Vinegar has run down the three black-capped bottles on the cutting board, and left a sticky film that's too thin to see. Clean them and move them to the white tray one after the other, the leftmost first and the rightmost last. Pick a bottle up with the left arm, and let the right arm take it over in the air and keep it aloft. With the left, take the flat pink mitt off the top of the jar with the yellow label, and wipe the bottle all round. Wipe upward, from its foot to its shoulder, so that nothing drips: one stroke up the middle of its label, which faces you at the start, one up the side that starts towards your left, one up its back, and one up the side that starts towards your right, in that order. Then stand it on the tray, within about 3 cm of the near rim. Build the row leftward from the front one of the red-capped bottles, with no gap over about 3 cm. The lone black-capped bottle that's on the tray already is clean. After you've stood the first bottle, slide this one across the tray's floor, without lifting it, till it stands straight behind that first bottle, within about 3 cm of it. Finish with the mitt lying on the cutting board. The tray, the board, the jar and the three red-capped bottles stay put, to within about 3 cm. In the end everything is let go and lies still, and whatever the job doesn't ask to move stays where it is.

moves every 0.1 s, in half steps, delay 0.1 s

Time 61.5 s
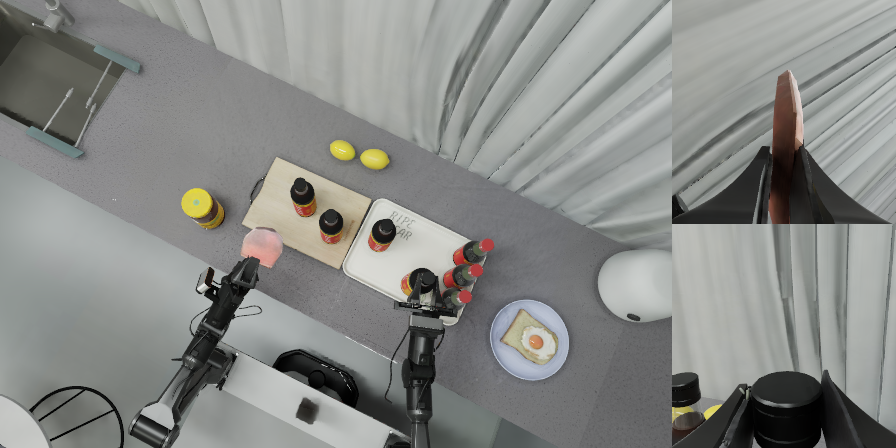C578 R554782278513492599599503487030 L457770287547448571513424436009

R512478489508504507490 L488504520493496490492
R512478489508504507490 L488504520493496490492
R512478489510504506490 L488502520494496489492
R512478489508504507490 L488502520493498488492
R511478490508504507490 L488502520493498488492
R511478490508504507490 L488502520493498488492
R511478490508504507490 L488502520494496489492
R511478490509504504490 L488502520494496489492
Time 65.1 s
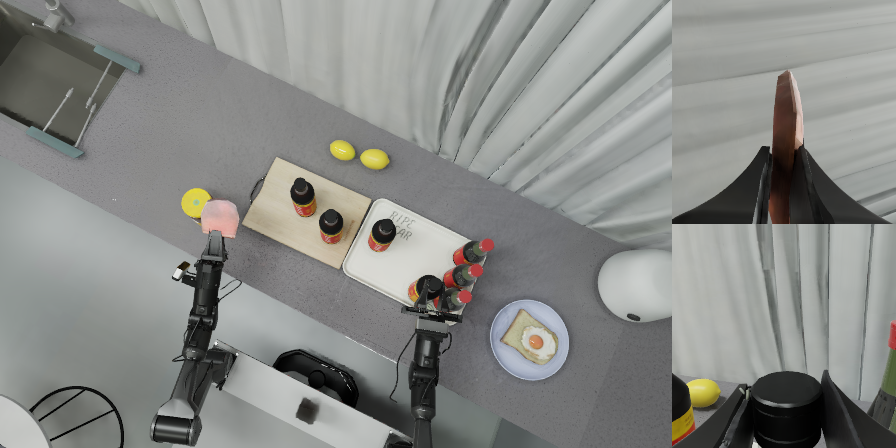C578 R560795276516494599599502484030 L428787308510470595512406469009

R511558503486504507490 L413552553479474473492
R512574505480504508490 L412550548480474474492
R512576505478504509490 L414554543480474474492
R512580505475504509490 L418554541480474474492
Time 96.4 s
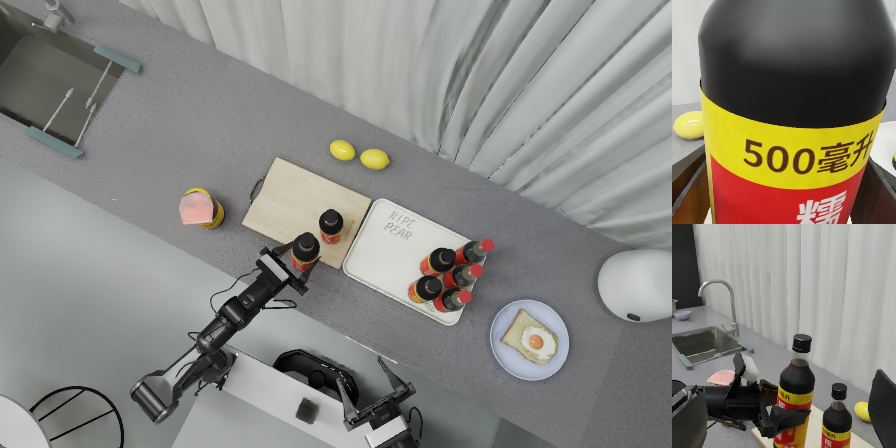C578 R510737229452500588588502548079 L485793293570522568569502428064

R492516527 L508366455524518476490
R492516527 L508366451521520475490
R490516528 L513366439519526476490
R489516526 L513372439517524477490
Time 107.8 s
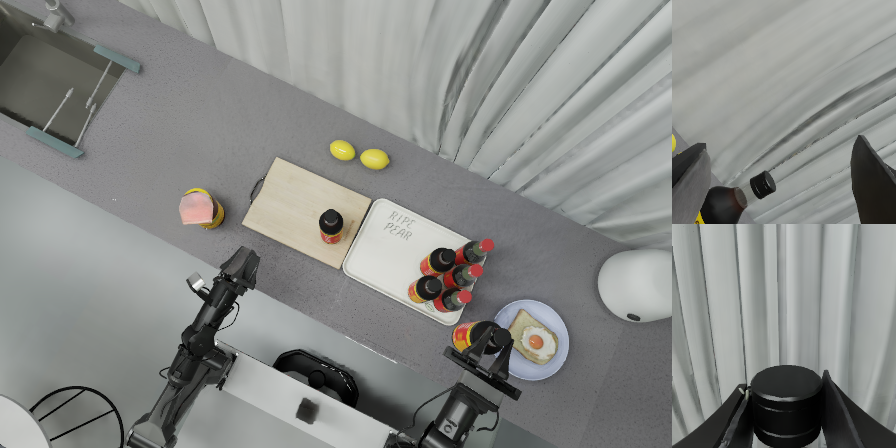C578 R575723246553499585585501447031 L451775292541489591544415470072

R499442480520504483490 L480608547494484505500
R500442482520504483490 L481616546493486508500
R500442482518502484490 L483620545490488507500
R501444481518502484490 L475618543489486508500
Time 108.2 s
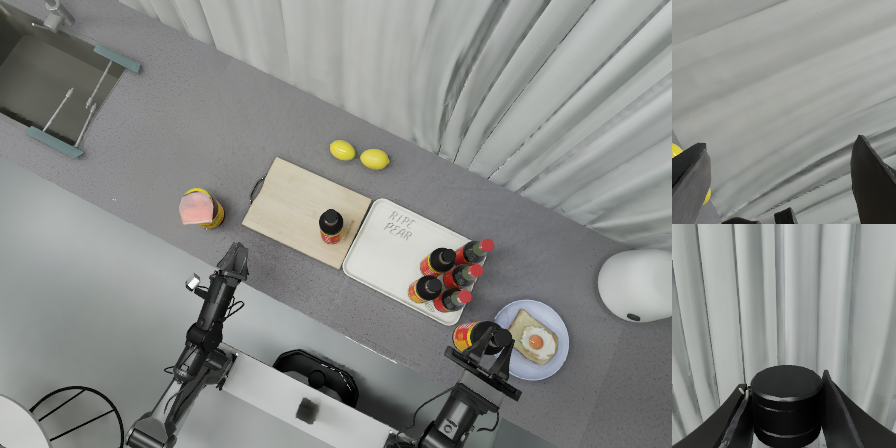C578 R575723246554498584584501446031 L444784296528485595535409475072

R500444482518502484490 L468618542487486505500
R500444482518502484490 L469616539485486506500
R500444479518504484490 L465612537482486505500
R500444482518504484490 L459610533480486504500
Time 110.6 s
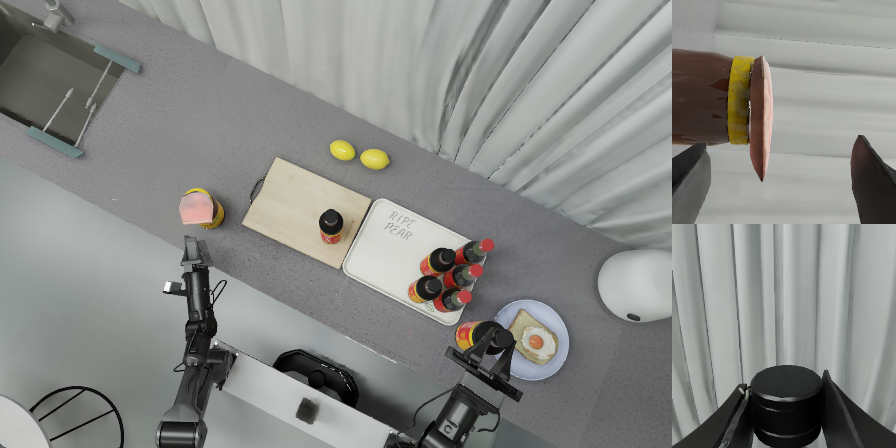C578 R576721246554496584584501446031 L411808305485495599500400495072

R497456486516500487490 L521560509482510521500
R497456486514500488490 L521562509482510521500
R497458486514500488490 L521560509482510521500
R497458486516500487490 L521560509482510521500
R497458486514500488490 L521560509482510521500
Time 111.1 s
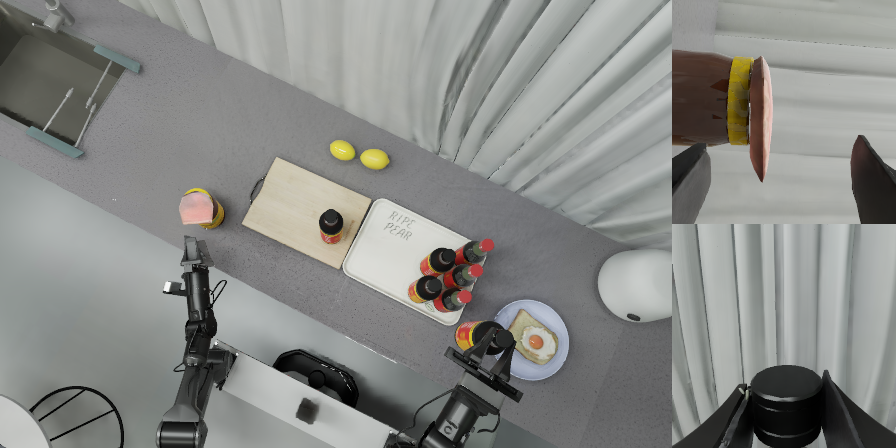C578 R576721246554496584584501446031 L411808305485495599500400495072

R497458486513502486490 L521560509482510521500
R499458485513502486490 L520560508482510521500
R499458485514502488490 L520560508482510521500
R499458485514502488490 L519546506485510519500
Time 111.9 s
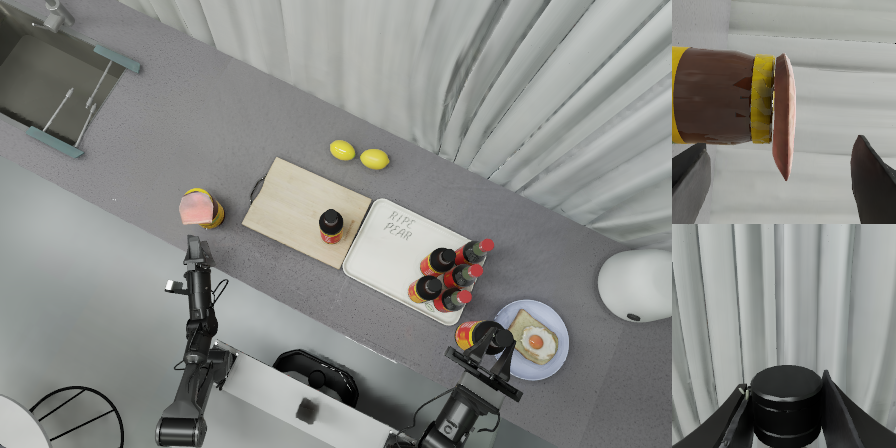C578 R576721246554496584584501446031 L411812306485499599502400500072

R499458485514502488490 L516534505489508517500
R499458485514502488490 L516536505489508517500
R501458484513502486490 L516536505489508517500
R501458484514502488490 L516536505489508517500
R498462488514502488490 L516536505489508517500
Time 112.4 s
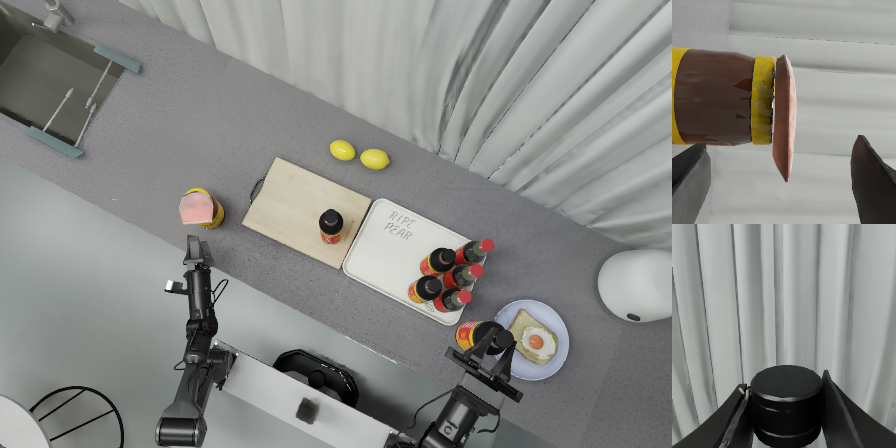C578 R576720245554495584584501446031 L411812306485499599502400500072

R497466490512500489490 L516536505489510517500
R497468490511500490490 L515526503492508515500
R497470490511500490490 L513516502494506510500
R495472491509500491490 L510512502497504506500
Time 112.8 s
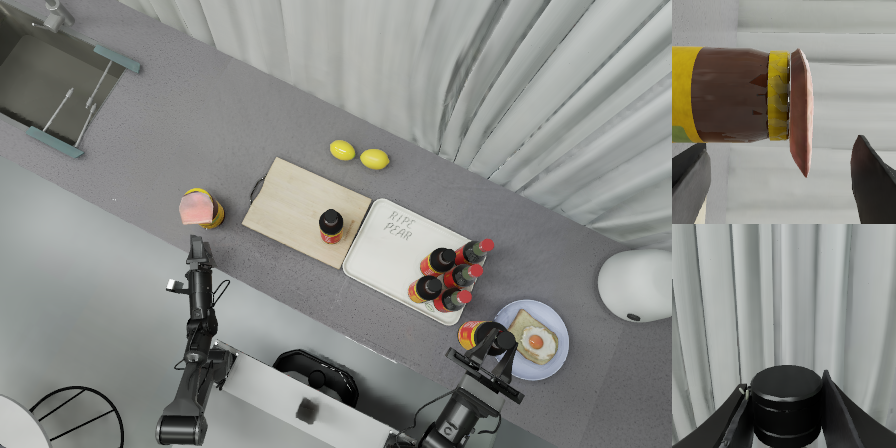C578 R576719245555493583584501445031 L412815306487502599506400503072

R495472491509500491490 L510510502497506506500
R497472490509500491490 L510508502497506506500
R497472490509500491490 L510508502497504506500
R497472490509500491490 L510510502497504506500
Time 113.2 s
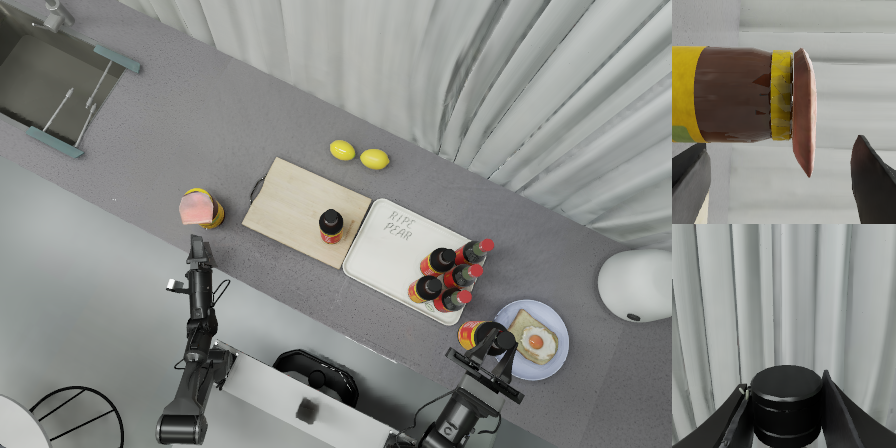C578 R576719245555493583584501445031 L412815306488502599506400503072

R497472490509500491490 L510510502497504506500
R497472490509500491490 L508510503497504506500
R497472490510500493490 L508508503497504506500
R497472490510500493490 L510508502497504506500
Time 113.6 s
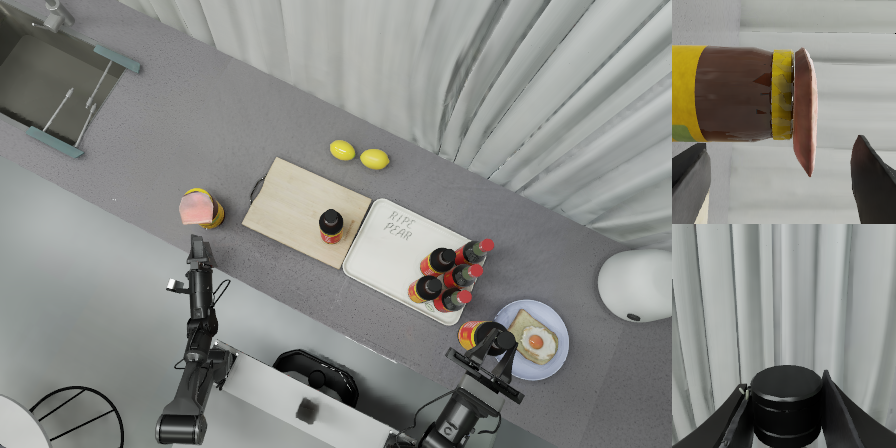C578 R576719245555493583584500445031 L412816306487503599506400503072

R497472490510500493490 L507508501497504506500
R497472490509500491490 L510508502497504506500
R497472490509500491490 L508508503497504506500
R497472490509500491490 L508508503497506506500
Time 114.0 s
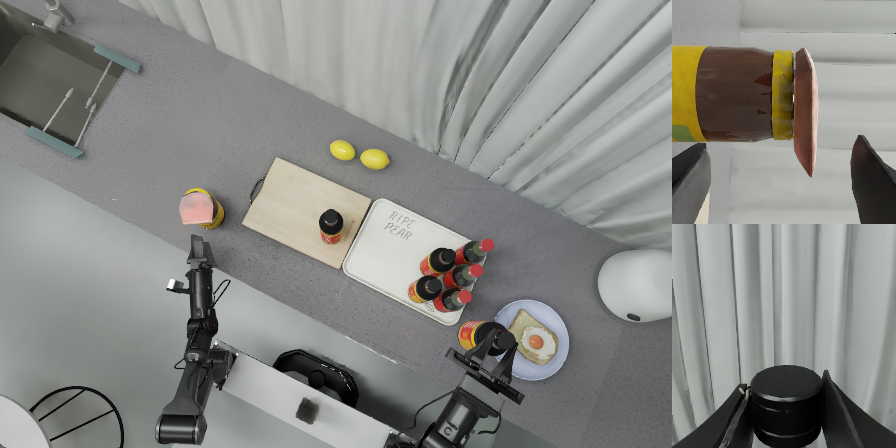C578 R576719245555493583584500445031 L412816306487503599506400504072

R496472493510500493490 L500490513501504502500
R495472491510500493490 L493472526504502495500
R496476493509500491490 L494468539504502495500
R498480496507500492490 L497476549503502496500
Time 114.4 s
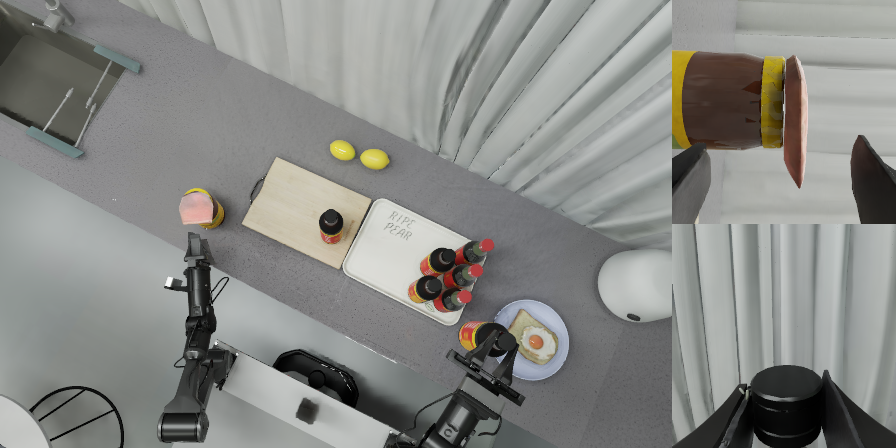C578 R576718244555492583584500445031 L410812309486501599503400501072

R498482496507500492490 L500488552501504502492
R498484496506500495490 L501492554502504504492
R498484496506500495490 L504490543503504505486
R499484494506500495490 L506490533503504505489
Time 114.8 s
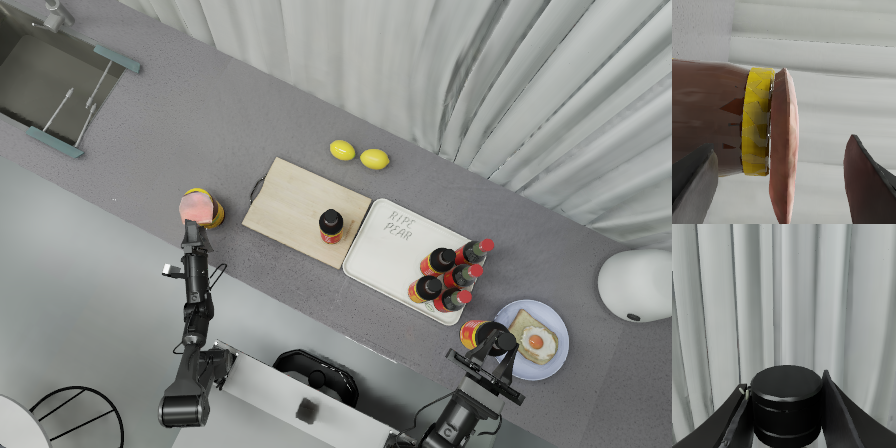C578 R576718245554491583584500445031 L409812317485502599501400502062

R499484494506500495490 L506490520503504505495
R497484495506500495490 L507490510503504505500
R497484495506500495490 L506490503505504504460
R498484496504500495490 L507490501505504504460
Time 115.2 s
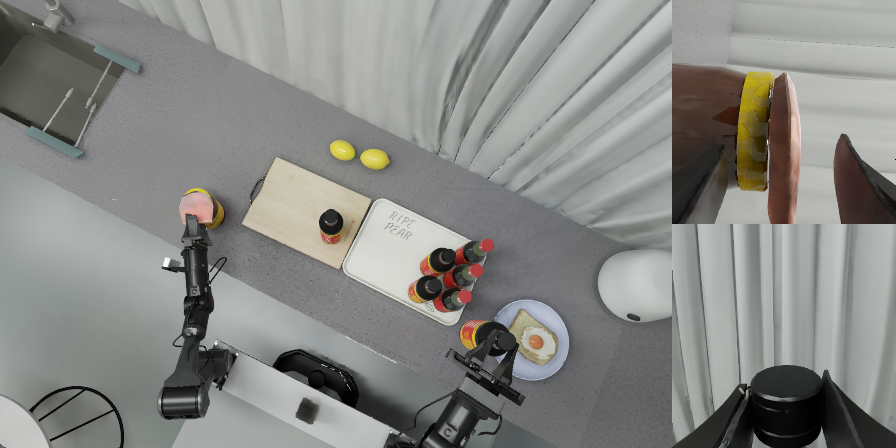C578 R576718245554491583584500445031 L409812320485502599501400502039

R499484494504500495490 L507490501503504505461
R499484494506500495490 L507490501503504505480
R498488496504500495490 L507492501503504505491
R497488499504500495490 L507492501503504505491
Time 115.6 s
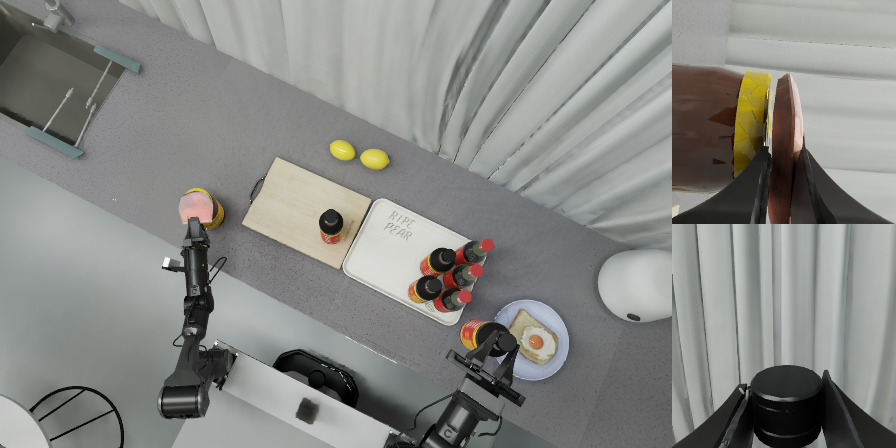C578 R576717244554490583584500445031 L409812320485501599501400502010

R497488499504500495490 L507492501503504505491
R498488496504500495490 L509486500503504505491
R500488496504500495490 L508482498503504505491
R501488497504500495490 L511464494503504505491
R499488498504500495490 L513446491503506505491
R498488496504500495490 L541440483506512511491
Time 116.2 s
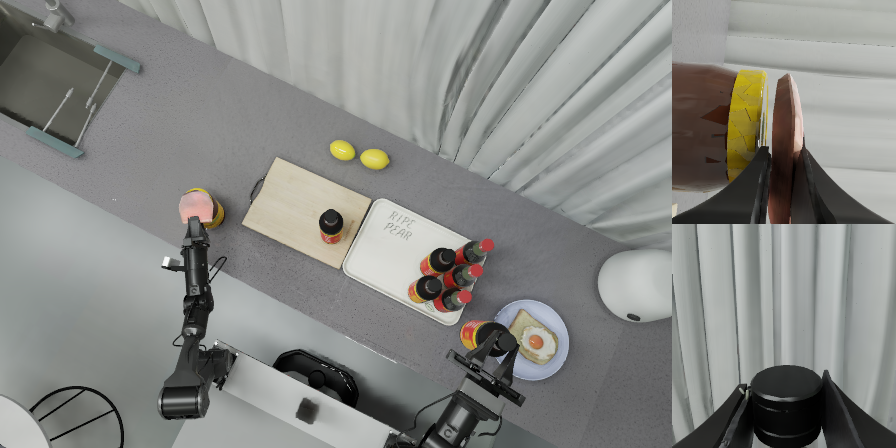C578 R576717244554490583584500445031 L410808320486501599501400501010

R498488496504500495490 L562444476507518514491
R496488497504500495490 L563458478508518516491
R497488499504500495490 L567464476508520516491
R499488498504500495490 L576466473511522517491
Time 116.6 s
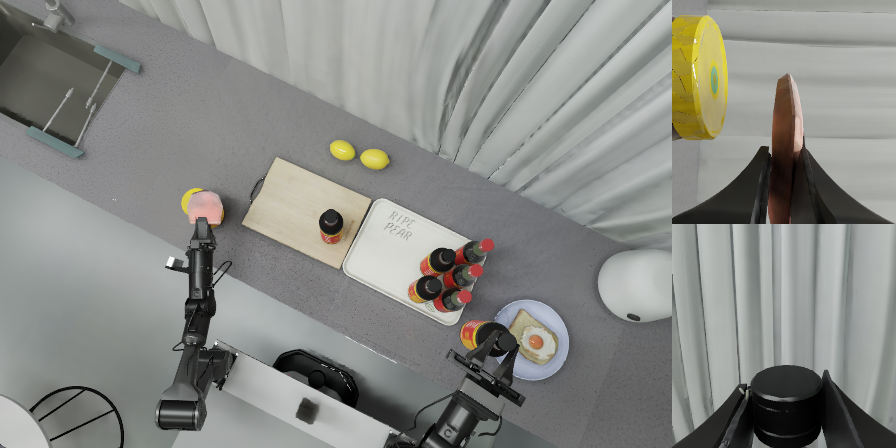C578 R576717244555490583584500445031 L419802317496497600507400497010

R500488496504500495490 L586468470511524517491
R500488496504500495490 L560476477509518513491
R499488498504500495490 L559478475510518515491
R497488499504500495490 L569474473511520517491
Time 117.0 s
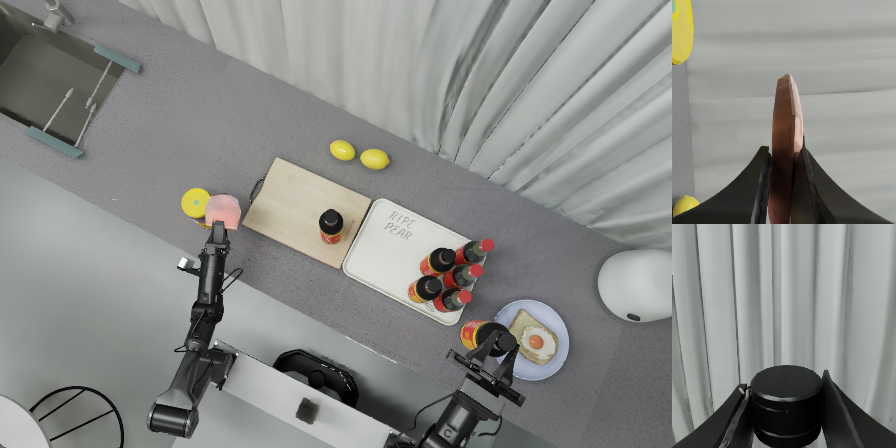C578 R576717244555490583584500445031 L430799314508493599512401492010

R496488497504500495490 L583472468513524520491
R498488496504500495490 L558478474512516514491
R501488497504500495490 L558474474512518514491
R501488497504500495490 L567470469516520517491
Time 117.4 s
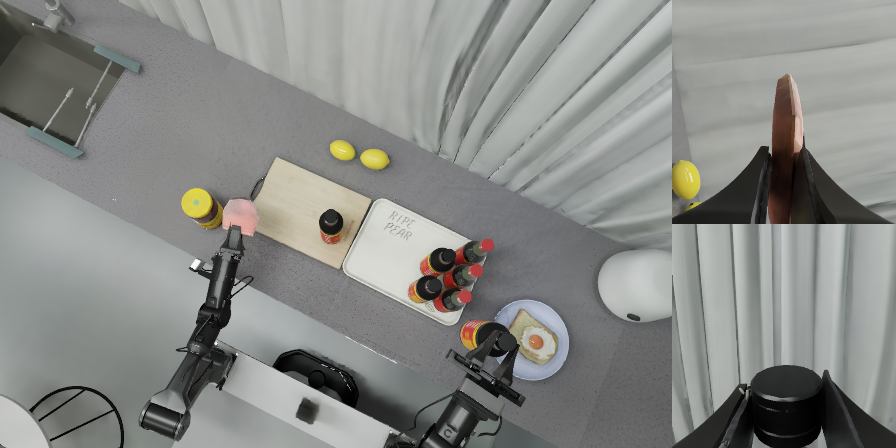C578 R576717244555490583584500445031 L442797310519490598519403487010

R498488496504500495490 L581468464516524518491
R498488496504500495490 L559470471515518515491
R497488499504500495490 L559470471515516515491
R497488499504500495490 L568470466516518517491
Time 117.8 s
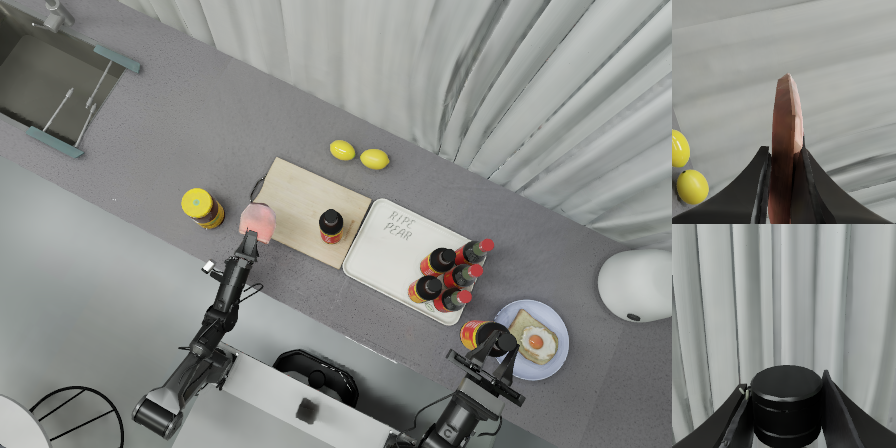C578 R576717244555490583584500445031 L453794306531487594524405479010

R498488496504500495490 L580466463519522519491
R501488497504500495490 L558474472515516515491
R501488497504500495490 L562478472516516517491
R498488496504500495490 L572480469516516518491
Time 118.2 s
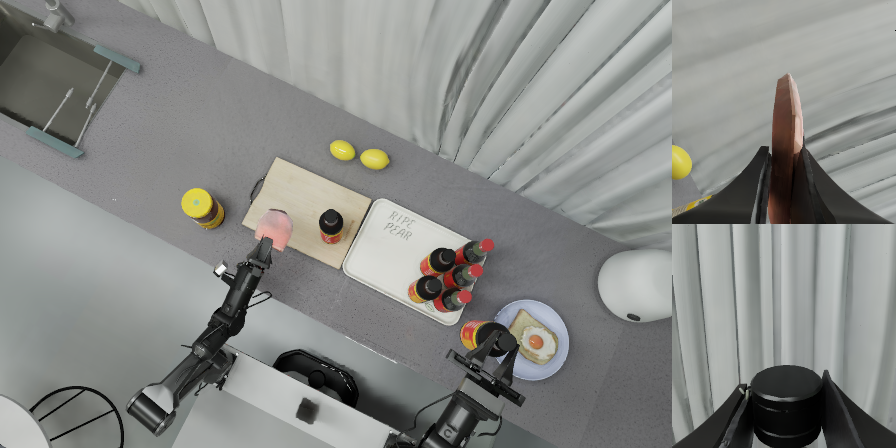C578 R576717244555490583584500445031 L463790301542483589528409469010

R498488496504500495490 L582480463518520522491
R499488498504500495490 L560484473514514518491
R499488498504500495490 L561484470516514518491
R496488497504500495490 L570482465519514519491
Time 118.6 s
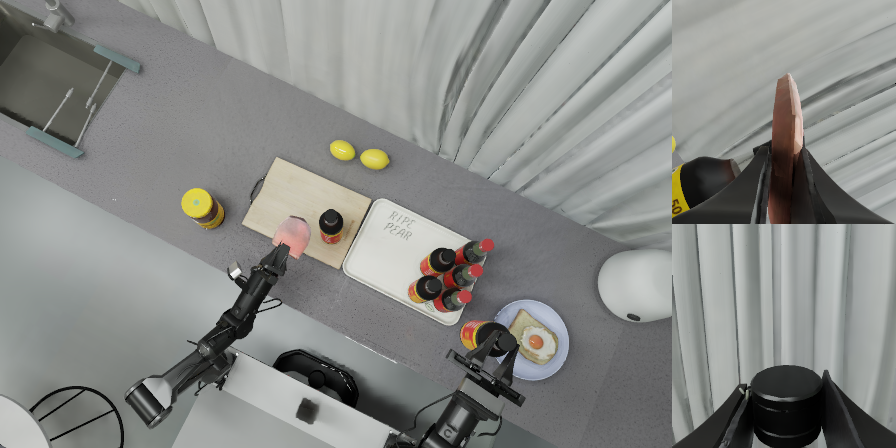C578 R576717244555490583584500445031 L474788296551481584532414461010

R498488496504500495490 L582478459521518523491
R499488498504500495490 L561482470516512518491
R501488497504500495490 L560484468518512518491
R498488496504500495490 L568484462521514518491
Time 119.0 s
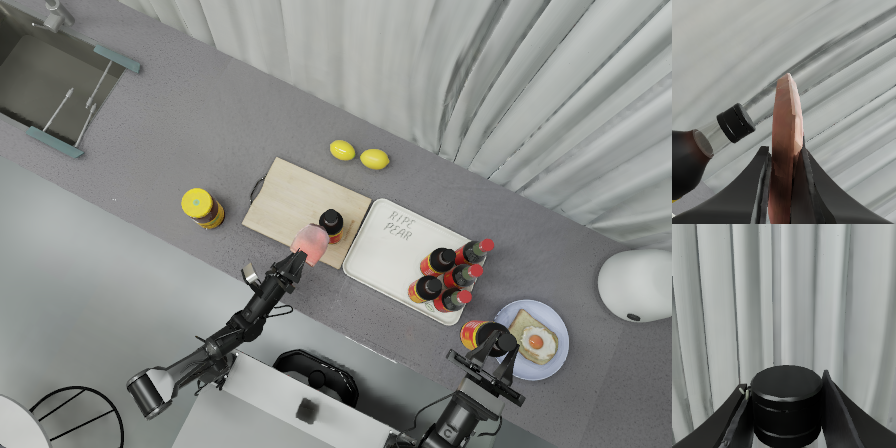C578 R576717244555490583584500445031 L485785292558479579536420452010

R496488497504500495490 L580480454525516521491
R497488499504498495490 L560482464520512517491
R499488498504500495490 L559480462522510516491
R498488496504500495490 L566478458524510516491
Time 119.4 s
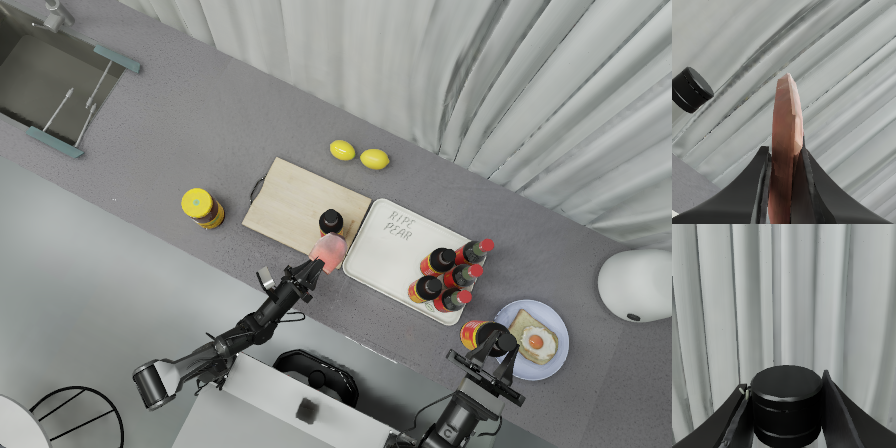C578 R576717244554490583584500445031 L495784286565478573538427443010

R498488496504500495490 L576476451528510519491
R499488498504500495490 L555480462524508515491
R499488498504500495490 L554480460524508515491
R498488496504500495490 L562476454527508513491
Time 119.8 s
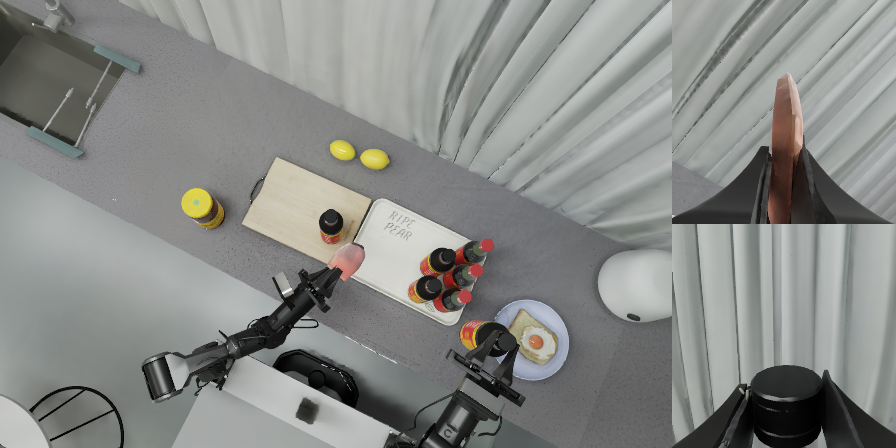C578 R576717244554490583584500445031 L505783281569476568541436435010

R498488496504500495490 L573472446532508517491
R499488498504500495490 L552476457524506512491
R499488498504500495490 L552474457526506511491
R498488496504500495490 L558470451529506512491
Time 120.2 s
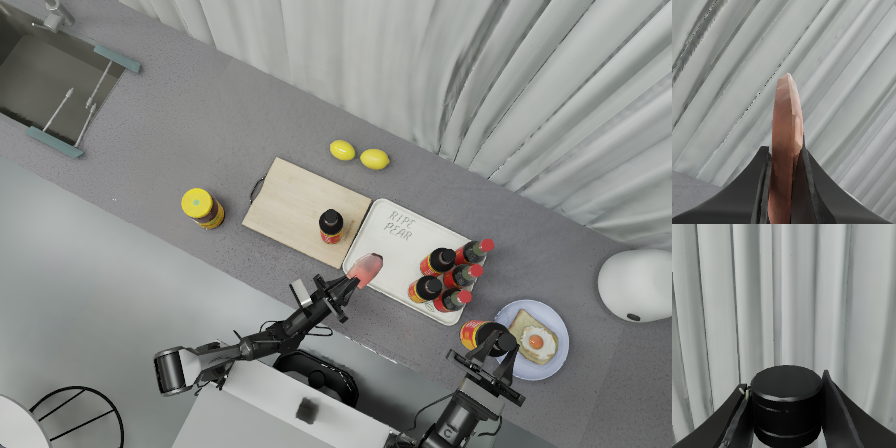C578 R576717244554490583584500445031 L516781276573474563544446428010

R498488496504500495490 L569466443534506514491
R498488496504500495490 L548472454528504510491
R499488498504500495490 L547470452530504509491
R499488498504500495490 L554464449531502508491
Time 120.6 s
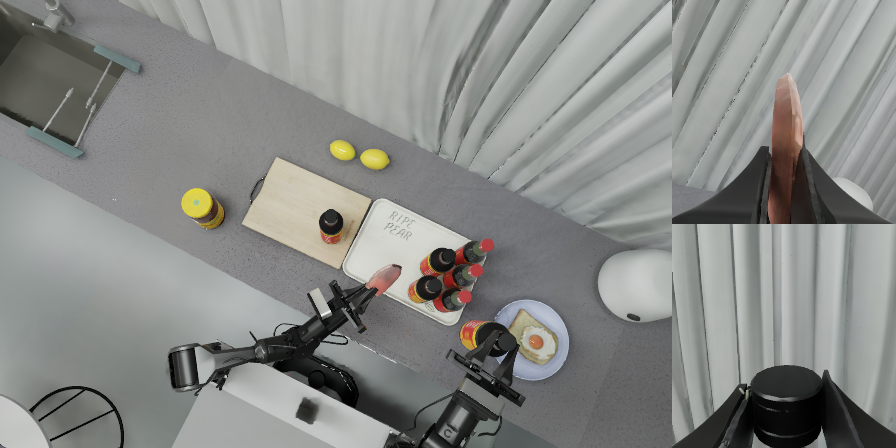C578 R575717244554490583584500445031 L526780270575471559546459421010

R498488496504500495490 L563458440537502510491
R499488498504500495490 L543462453529502507491
R499490498 L541460454530500505491
R499490498 L547454448531500504491
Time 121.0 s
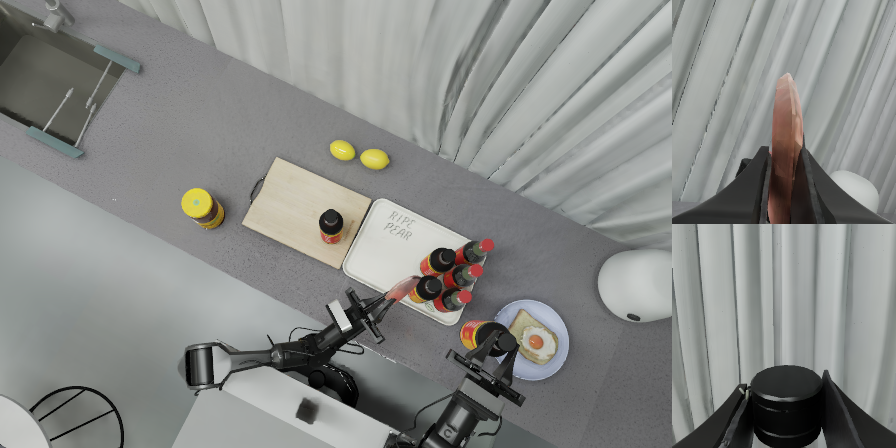C578 R575717244554490583584500445031 L536779265576468556549472418010

R499490498 L553450443536498504491
R498488496 L539454450529500503491
R498488496 L529454456526500502491
R500488496 L524452460525500500491
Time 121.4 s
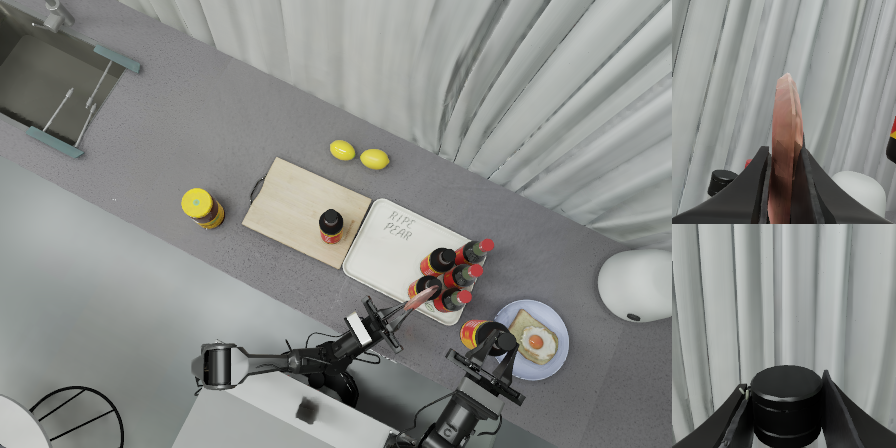C578 R575717245554490583584500445031 L546778259576465554552484416010

R500488496 L520448460524500499491
R500488496 L514450463521500498491
R500488496 L509450466520502499491
R500488496 L504450469519502497491
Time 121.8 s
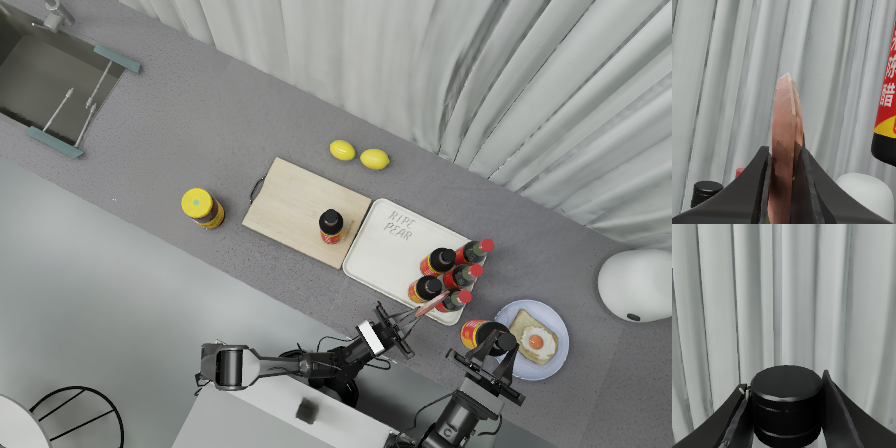C578 R575717245554490583584500445031 L551777257575462554555491417010

R500488496 L501450468517504498491
R498488496 L501450468516504496491
R498488496 L499448469516504496491
R498490496 L499448469516504496491
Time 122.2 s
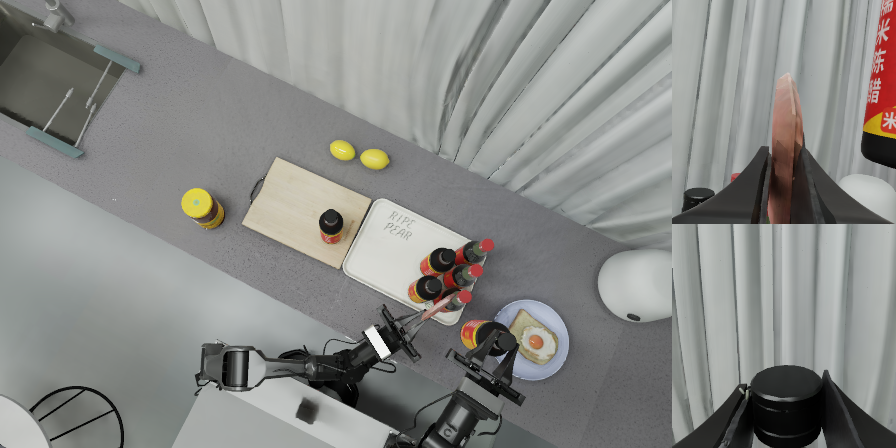C578 R575717245554490583584500445031 L554776255574460554556494418010

R500490496 L494448471514504497491
R500488496 L489450474513506495491
R500488496 L486450478512506496491
R498488496 L484450479512508496491
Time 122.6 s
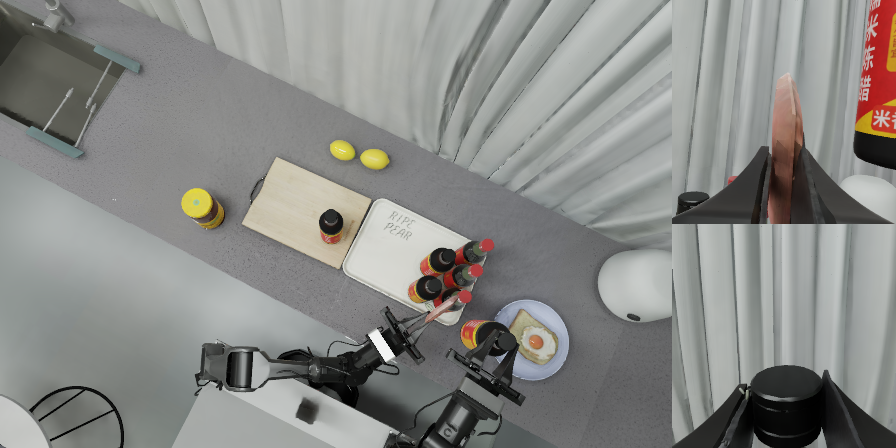C578 R575717245554490583584500445031 L555776254574460554557496418010

R498488496 L484450479512508496491
R498488496 L486450478512508496491
R500488496 L484450479512508496491
R500488496 L484450479512508496491
R498490496 L484450479512508496491
R498490496 L484450479512508496491
R500490496 L484450479512508496491
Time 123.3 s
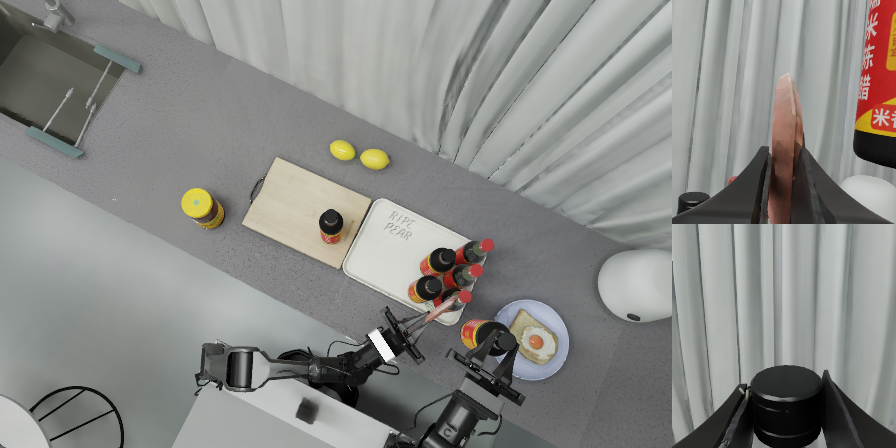C578 R575717245554489583584500445031 L555776254574459553557496418010

R500492496 L485456481509506495491
R500492496 L488466486507504496491
R498492496 L494482492
R498492496 L498490492
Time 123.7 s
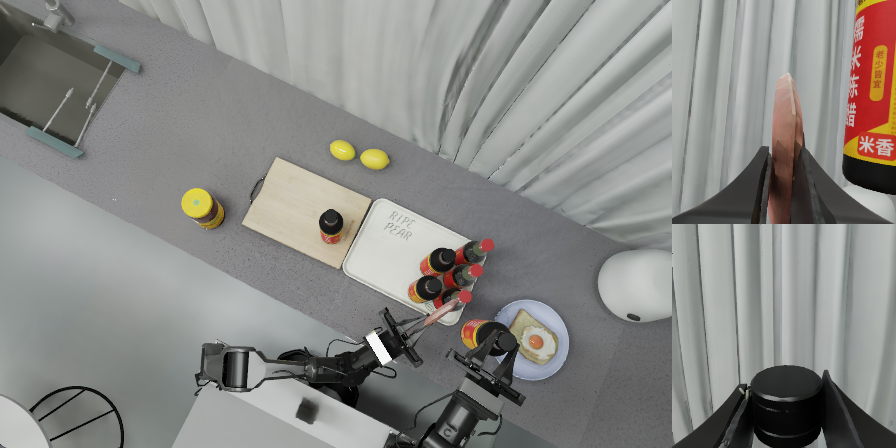C578 R575717245554489583584500445031 L554771252575456550555498417010

R498492496 L499492494
R500492496 L497492495
R500492496 L497492495
R500492496 L497492495
R498492496 L497492495
R498492496 L497492495
R498492496 L497494495
R500492496 L500496496
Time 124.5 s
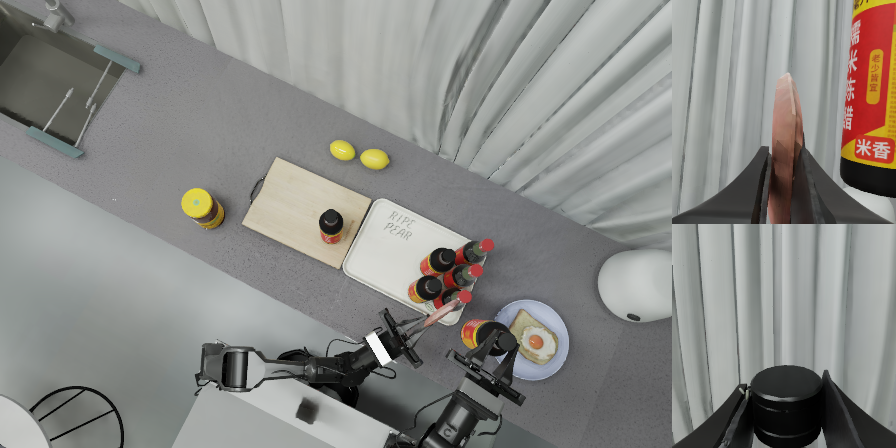C578 R575717244554489583584500445031 L554770252575456550555498416010

R500492496
R500492496
R500492496
R501500497500500500490 L507524496496498502491
R501508502497498504490 L516550496490496503491
R500514504497498506490 L521566493488494504491
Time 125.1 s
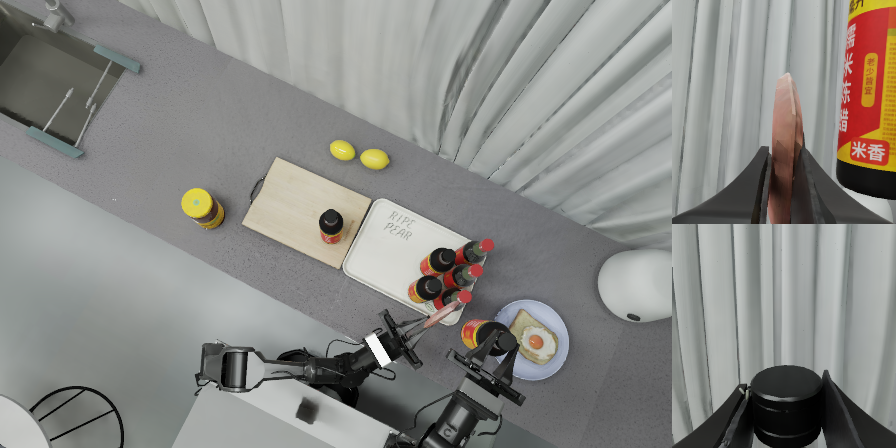C578 R575717245554489583584500445031 L554771251575456550554498416010

R499520507493498508490 L528580492487492505491
R501518506494498505490 L535562477489494506491
R499514507496498505490 L539538463493494504491
R498508505 L538504457500496500491
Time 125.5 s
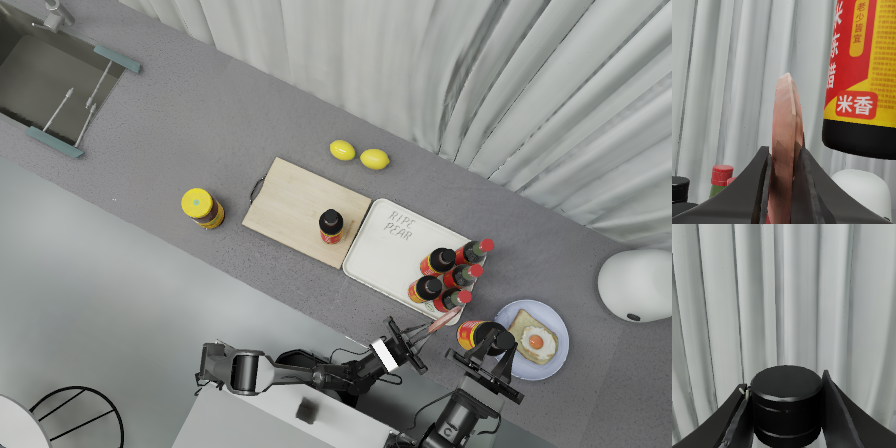C578 R575719245554493584584501446031 L559780247575461554557495418010

R500508504 L534484457505496497491
R502512504 L521456475514494493491
R501516502 L512434485523492488491
R499510503 L507444487520496492491
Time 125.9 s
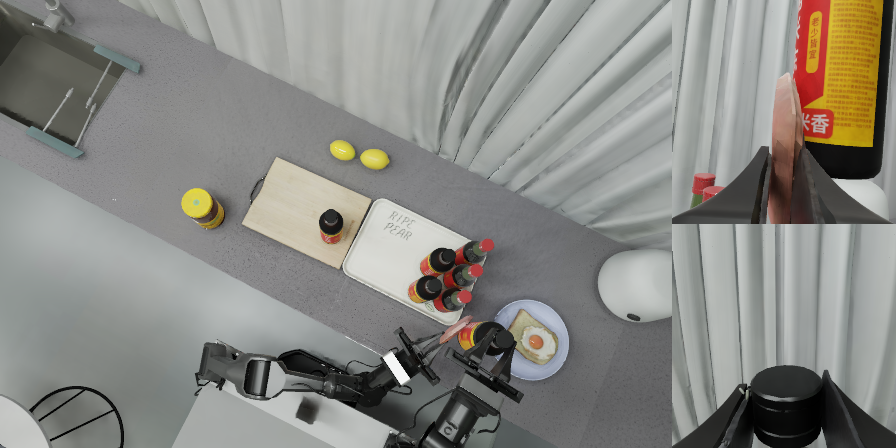C578 R576721245554495584584499446031 L563774243571455554559496420010

R498506501 L503436489524496490491
R498506501 L505428493528494490491
R498508501 L507430492528494490491
R499510503 L508428494529494491491
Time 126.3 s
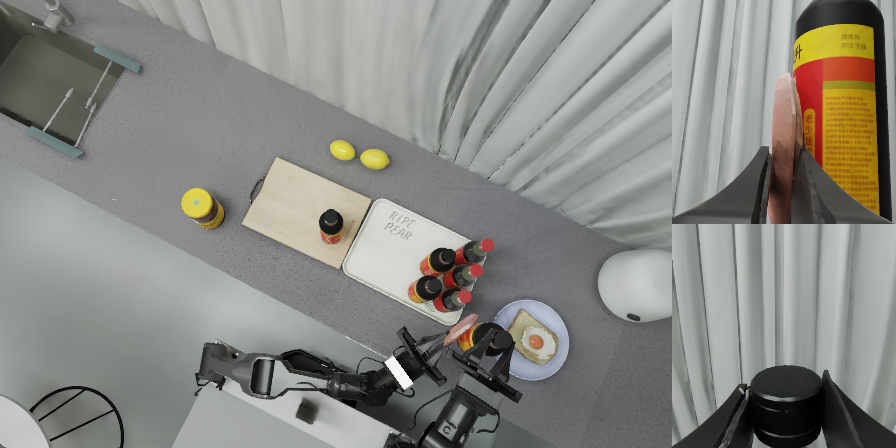C578 R576723245554495584584500446031 L563761244563442552564501423010

R499512503504500503490 L510428493530494493491
R498508501 L511450492523498497491
R500504500 L503466505520498499491
R499502498 L493476522516500501491
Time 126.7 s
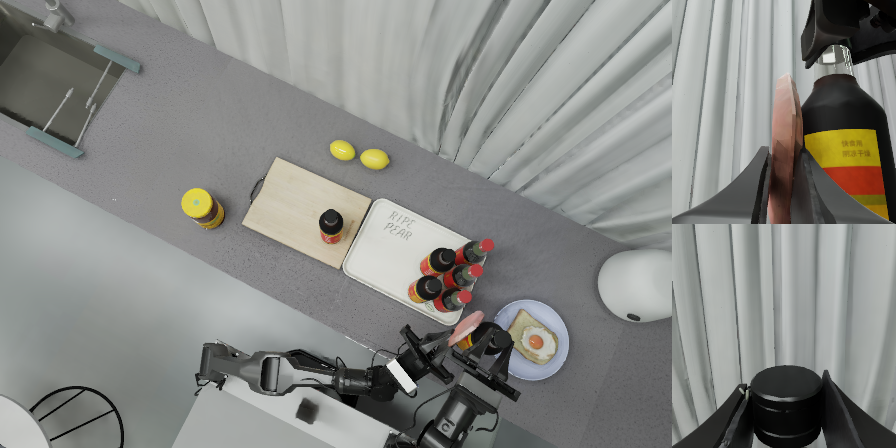C578 R576725246555496584584501445031 L562750244557432545567507426010

R490496498502496499490 L479492542508506503491
R483492498502492499490 L465504557500512504491
R468486499504484498490 L451518557489524506491
R452482498504476498490 L445528554485532506491
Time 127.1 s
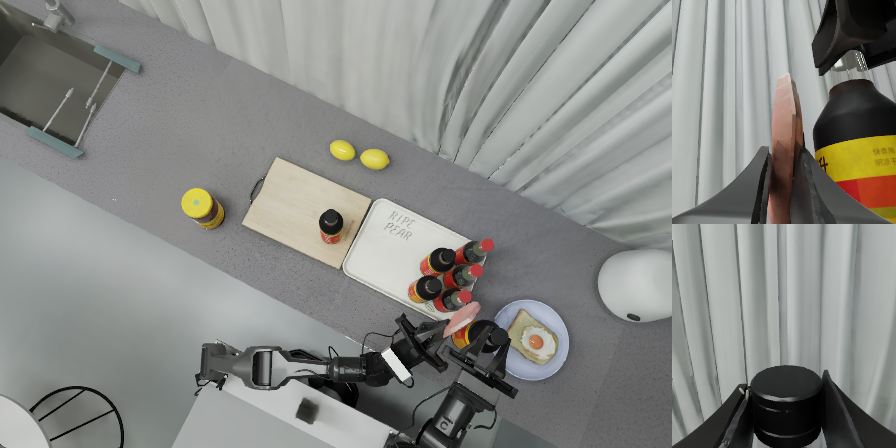C578 R574726247552497586586501448031 L558751252561432541563512424010

R440478498506470499490 L446538547481540508491
R435474496506466499490 L450546542481542510491
R434470494507466501490 L457550538479544511491
R432470495507466501490 L459550538479544511491
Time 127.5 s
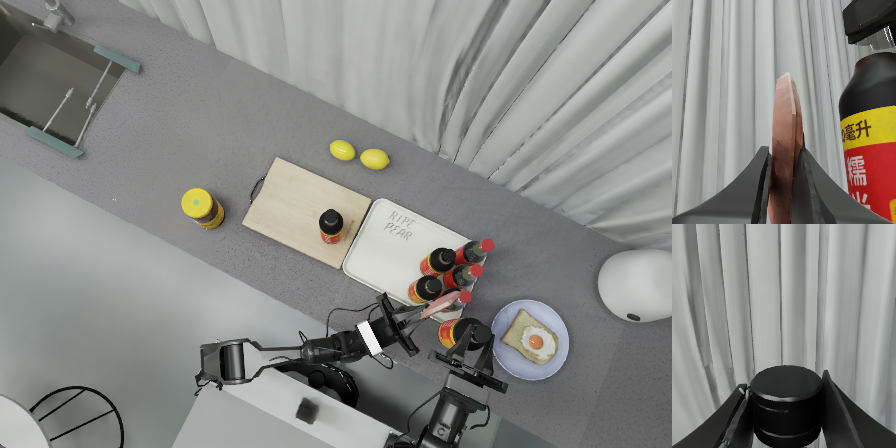C578 R565725248537497593593501463031 L548757258573440531545508411010

R434470494507466501490 L464548535479542511491
R435472496507466501490 L466546534479540511491
R433474497507466501490 L468544530477540512491
R433476497507466501490 L468544530477538512491
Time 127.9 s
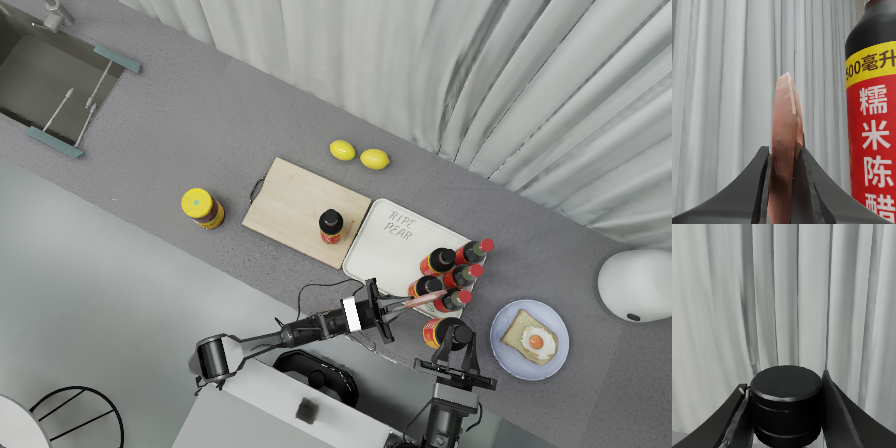C578 R555722247521496598598501479031 L542764262584449518523504403010

R429476499506464503490 L467546528475538513491
R428476500506462503490 L467546528475540513491
R423476500505460504490 L465542523475540513491
R420480503505460504490 L465540519474542511491
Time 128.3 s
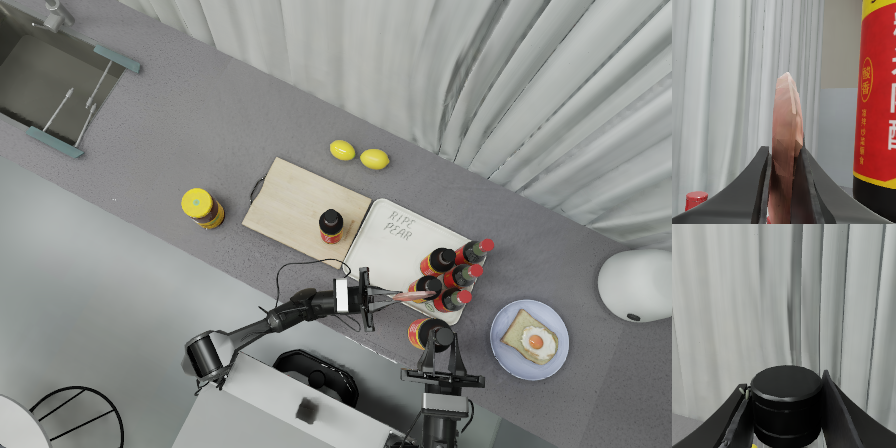C578 R545719246504494600600501496031 L537773265592461502502499400010

R427484507503462505490 L465532507476536510491
R434486508503466505490 L467526497477532508491
R448488505502474508490 L474512480477518503491
R462490502502480508490 L480496466478508498491
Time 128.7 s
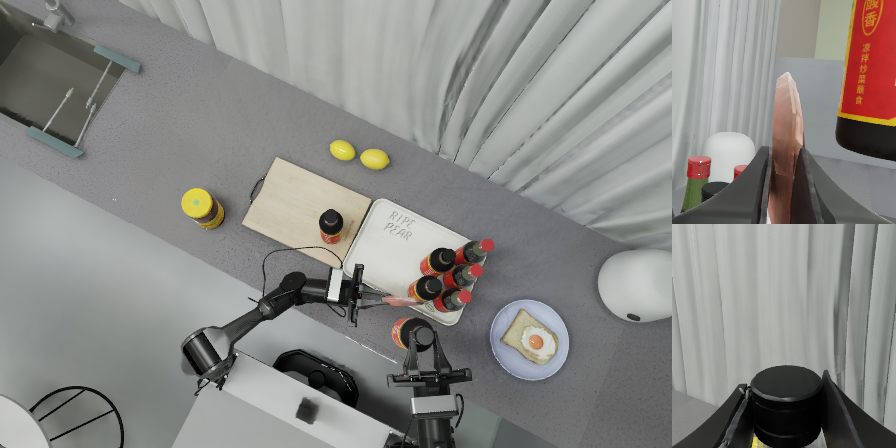C578 R537718246490494599599501510031 L531780260594470485483495402010

R475494500504486507490 L486468473482500487491
R482496500503488505490 L493446486483496477491
R485500501504490507490 L498426510486490469491
R487502500505492506490 L499406519486490460491
